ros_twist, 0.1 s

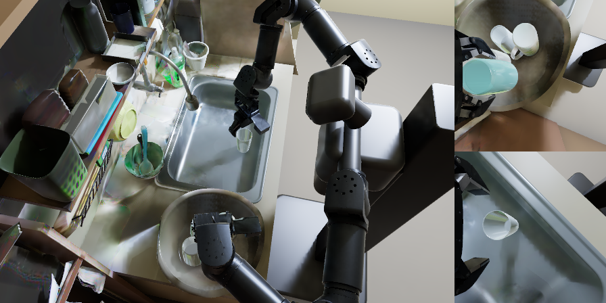R 332 -205 147, 0 2 -100, 69 72 1, 107. L 331 367 321, 1 7 -100, -36 93 6, 68. Camera 237 624 1336, 11 -51 -85, -98 -21 0

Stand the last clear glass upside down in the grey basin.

right_twist: {linear: {x: 0.002, y: 0.005, z: -0.001}, angular: {x: 0.00, y: 0.00, z: 0.00}}
right_gripper: {position: 0.107}
left_twist: {linear: {x: 0.000, y: 0.000, z: 0.000}, angular: {x: 0.00, y: 0.00, z: 0.00}}
left_gripper: {position: 0.053}
